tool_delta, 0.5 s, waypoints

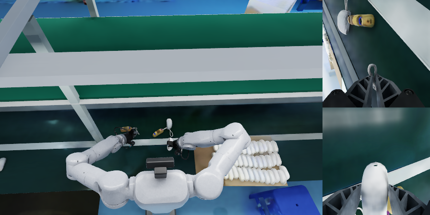R 69 1309 536, -46 86 23, -88 -48 4, 30. L -182 1328 657, 56 55 62, -46 83 -33, 3. Camera 1390, 0 83 55, 100 0 0

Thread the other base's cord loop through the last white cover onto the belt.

R486524514490501507486 L501505492515509483497
